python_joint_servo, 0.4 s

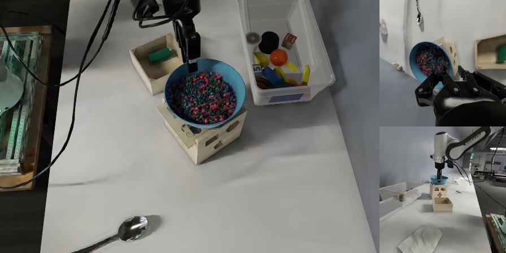R joints -2 0 -2 -121 -30 126 0, 566 -126 192, 9 -41 -91, -22 88 -42, 42. Camera 533 -614 842, 3 45 -89, 100 -7 0
arm.servo_j([-0.038, 0.008, -0.037, -2.120, -0.529, 2.204, 0.007])
arm.gripper.move(0.042)

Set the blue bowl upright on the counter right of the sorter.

arm.servo_j([-0.054, 0.028, -0.029, -2.110, -0.536, 2.222, 0.020])
arm.gripper.move(0.041)
